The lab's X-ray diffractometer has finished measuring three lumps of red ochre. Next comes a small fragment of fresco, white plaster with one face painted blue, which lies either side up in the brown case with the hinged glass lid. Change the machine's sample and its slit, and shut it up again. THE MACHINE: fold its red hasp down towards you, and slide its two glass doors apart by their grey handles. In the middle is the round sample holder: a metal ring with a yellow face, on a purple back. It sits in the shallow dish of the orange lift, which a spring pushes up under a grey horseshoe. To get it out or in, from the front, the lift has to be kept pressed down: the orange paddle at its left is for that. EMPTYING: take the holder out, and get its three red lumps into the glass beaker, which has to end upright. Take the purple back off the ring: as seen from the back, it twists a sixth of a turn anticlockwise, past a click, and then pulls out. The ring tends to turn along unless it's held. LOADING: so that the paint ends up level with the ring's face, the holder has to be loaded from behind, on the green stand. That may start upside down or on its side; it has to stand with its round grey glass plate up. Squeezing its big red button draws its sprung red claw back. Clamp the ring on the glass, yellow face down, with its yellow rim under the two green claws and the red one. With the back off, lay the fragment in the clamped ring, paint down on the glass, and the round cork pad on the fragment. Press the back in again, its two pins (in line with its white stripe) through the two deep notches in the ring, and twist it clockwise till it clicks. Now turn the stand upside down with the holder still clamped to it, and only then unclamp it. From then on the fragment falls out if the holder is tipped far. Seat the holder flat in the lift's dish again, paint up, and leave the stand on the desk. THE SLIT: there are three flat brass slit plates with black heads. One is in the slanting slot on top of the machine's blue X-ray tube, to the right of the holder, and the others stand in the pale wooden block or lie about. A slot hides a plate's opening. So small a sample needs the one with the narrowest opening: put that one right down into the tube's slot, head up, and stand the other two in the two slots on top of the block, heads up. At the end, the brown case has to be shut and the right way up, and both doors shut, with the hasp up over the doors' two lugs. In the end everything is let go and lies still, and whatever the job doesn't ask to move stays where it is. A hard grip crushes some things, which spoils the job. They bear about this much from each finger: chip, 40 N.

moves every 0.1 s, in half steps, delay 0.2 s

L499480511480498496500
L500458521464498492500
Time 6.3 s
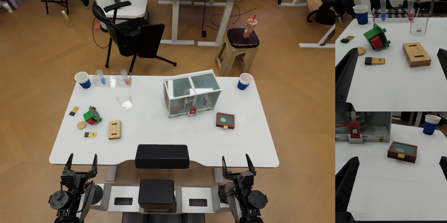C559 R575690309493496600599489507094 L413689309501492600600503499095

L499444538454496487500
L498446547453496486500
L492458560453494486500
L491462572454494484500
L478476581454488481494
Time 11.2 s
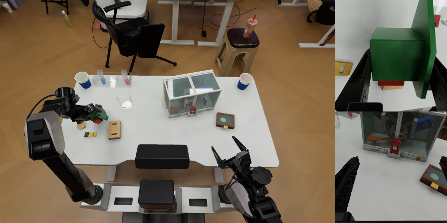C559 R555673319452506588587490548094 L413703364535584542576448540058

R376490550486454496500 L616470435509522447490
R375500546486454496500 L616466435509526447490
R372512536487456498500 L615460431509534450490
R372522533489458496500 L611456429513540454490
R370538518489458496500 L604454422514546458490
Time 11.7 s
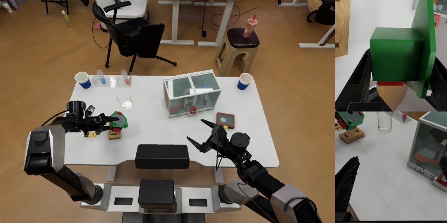C559 R526668331422515561561495579094 L442696349576554536548416525058

R373544513489462496500 L599452413518550463490
R377556499490462495500 L560470444510530478490
R379560492492462497500 L521488476506512492490
R384570483490464495495 L500496497
R388576476490466495495 L500494500
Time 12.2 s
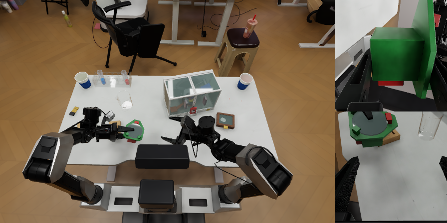C559 R496677334407521530531501595094 L463688333595528512527404505058

R432548483495478497500 L500494500
R473520494499492498500 L500494500
R496494498 L500494500
R499490498
R500494500
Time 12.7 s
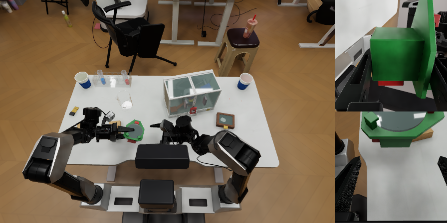C559 R480689331404525511513506599090 L463688333595527512527404505058

R498496501
hold
hold
hold
hold
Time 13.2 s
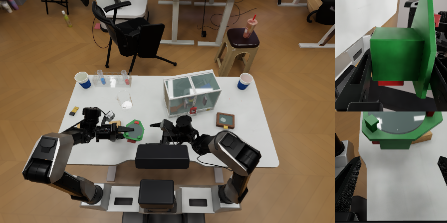C559 R479688331404524511513506599090 L463688333596527512527404504058

R480506502
R459512502497498500500
R446518499496496498500
R443522499495498497500
R449516500
R455514497
R460514500
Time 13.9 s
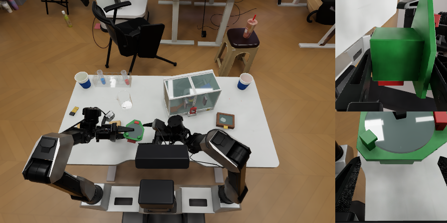C559 R470690332403524510512506599090 L463688333596527512526404504058

R462514499
R476512500
R490508498
R499504498499498498460
R499502498499498498460
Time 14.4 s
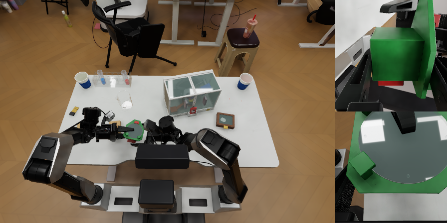C559 R462692332403524509511506599090 L463687333596527512526404504058

R500500500499500498460
R501500502500502500478
R500502497500500500488
R500504497499498498488
R499500498500498500488
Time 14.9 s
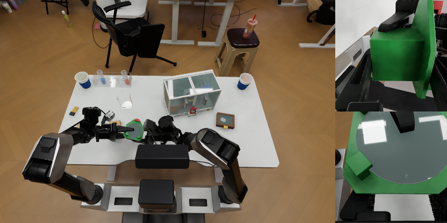C559 R462692332404525509511507599049 L463687333596526512526404503058

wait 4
L499502498498500501520
L499502498498500501520
L500500500500500500515
R500492500
R500490500
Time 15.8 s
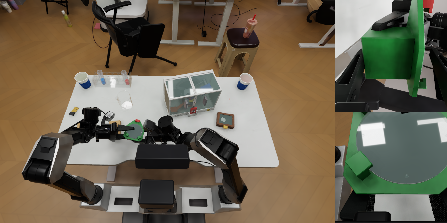C559 R462694332404527509511508599049 L463687333596527512527404504076

R500490500
R500492500
R500492500
R500496500
L470492497
L444484494
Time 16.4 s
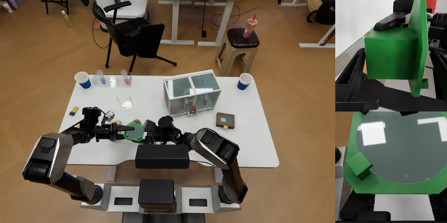C559 R462693332404526509511507599049 L463687333596527512527404504077

L426476498496494498500
L423476501494494500500
L447484504494496500500
L471490507493496498500
L490498506494496500500
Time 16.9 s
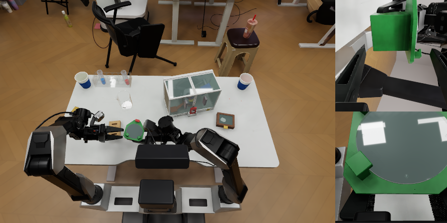C559 R462693332404526509511507599049 L451684331596526512527404500077

hold
hold
hold
hold
R495550504505488482490 L495510497518508524492
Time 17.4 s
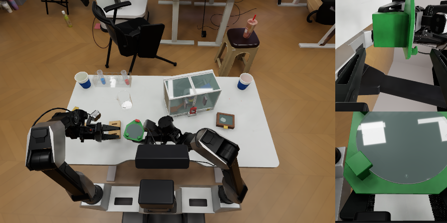C559 R462693332404526509511507599049 L449683331596526513526404504077

R491600505511476464490 L488518495539516548492
R494624505507474459490 L477510501552518556487
R503624503504474462490 L474504507553516557491
R505590503500484479490 L466496516553512557486
R500556506496496493490 L462486520554510556491
R500536503 L453474525553506557487
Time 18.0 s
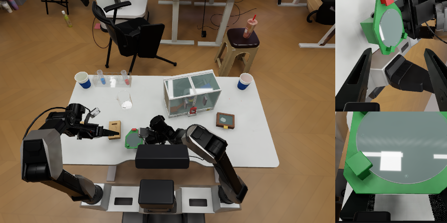C559 R461716330414550493492499600049 L443688331579559517562427471060

R503532500 L450464528553504557491
R504522499 L446446529554500556486
R504512499 L442436527554498556490
R504512499497500497534 L466454516533498532495
R504510499497500497534 L494478505512500508500
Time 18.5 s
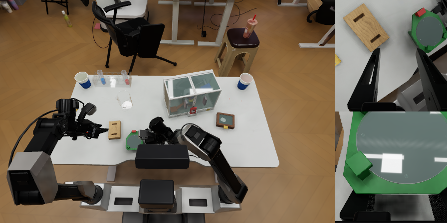C559 R460722331414550493490498600049 L430681338542578546584486448039

R506510500497500497523 L501500502
R507512499497500497505
R506512500
R504510499
R502506499
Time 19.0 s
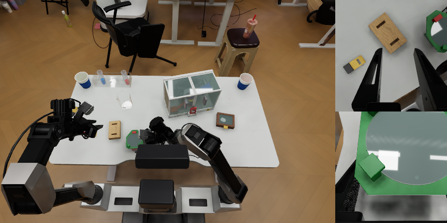C559 R460722331414550493490498600081 L427677339534576555585499447037

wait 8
R532480504
R566460506
R593446515495512497500
R599442519490520495500
R615456524482544489494
R630466533477566483494
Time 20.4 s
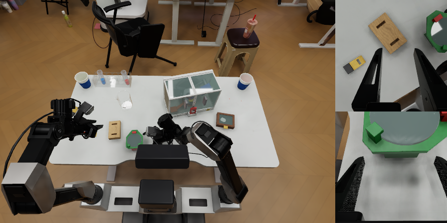C559 R473716333414551494494501600082 L427677339534577554585499447037

R638472536490576485491
R636472540501578489495
R630472545516576494492
R624470551526574496495
R620464555531574502492
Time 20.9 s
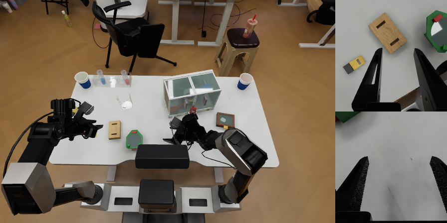C559 R504709343429560537551509585071 L427677339534577554585499447037

R618460559532574506494
R618458559530572513492
R620460557527572519495
R574478533516542512500
R525496510504512505500
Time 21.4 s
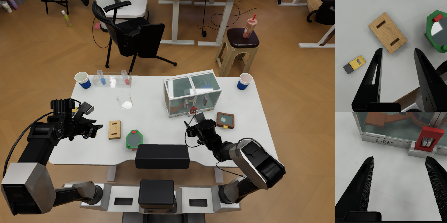C559 R533699359468541585593498536059 L427677339534577554585499447037

hold
hold
hold
R497516518495500497500
R493530541489500496500
R491542553485500498500
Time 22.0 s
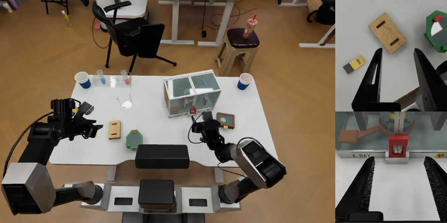C559 R540697362478537590597500524058 L427677339534577554585499447037

R490538559486500496500
R493532549490500498495
R493522543496502498495
R492518536499502498491
R491516535500500500493
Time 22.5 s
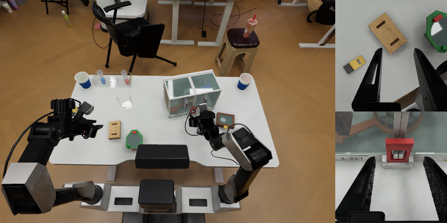C559 R538706373478547586597501524055 L427677339534577554585499447037

R496510522500500500474
R499502511500500500478
R500496503502500499488
R500494503503500500491
R500494503503500500491
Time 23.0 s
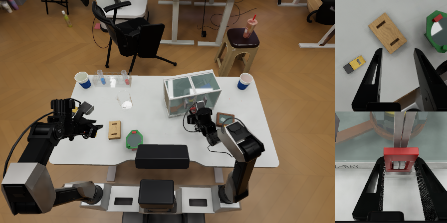C559 R537710378479548585597500524034 L427677339534577554585499447037

R500496503503500500491
R500496503
R500496503
R500496503
R500496503
R498496501
R498496501
